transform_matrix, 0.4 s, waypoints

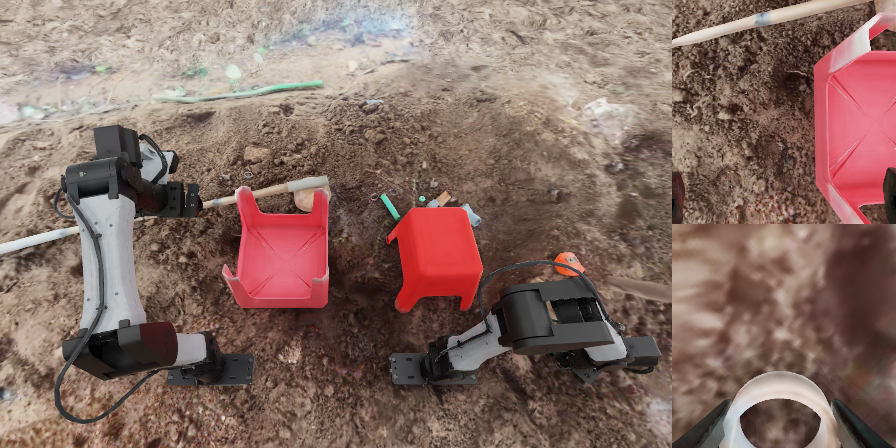R 26 -590 395, 16 -23 -96, -78 -63 2, 47. L 272 307 693, 46 -1 -89, 1 -100 2, 98. Camera -170 -36 1296, 55 0 -84, 0 -100 0
right matrix: 0.604 -0.780 0.164 0.026 -0.745 -0.625 -0.233 -0.590 0.284 0.019 -0.959 0.395; gripper: 0.047
left matrix: 0.886 0.010 0.463 0.272 0.019 -1.000 -0.014 0.307 0.463 0.022 -0.886 0.693; gripper: 0.098

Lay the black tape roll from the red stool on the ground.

right matrix: 0.601 -0.780 0.173 0.027 -0.754 -0.626 -0.199 -0.577 0.264 -0.010 -0.965 0.385; gripper: 0.003
left matrix: 0.886 0.011 0.464 0.272 0.019 -1.000 -0.014 0.307 0.463 0.022 -0.886 0.693
